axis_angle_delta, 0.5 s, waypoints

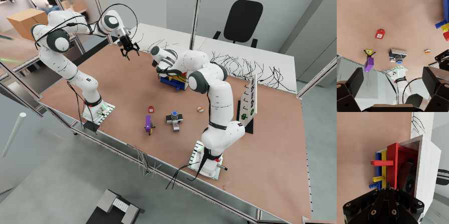R 524 50 245, 58 -5 -81, 81 -4 58, 0. L 377 306 374, -24 -56 -79, 83 -54 13, 88. Camera -466 -403 1069, 53 25 -81, 43 -90 0

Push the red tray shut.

right position: 2.9 1.0 -0.3; rotation: 0.55 0.56 0.62 1.2
left position: 0.0 0.0 0.0; rotation: -0.33 0.84 0.44 0.1
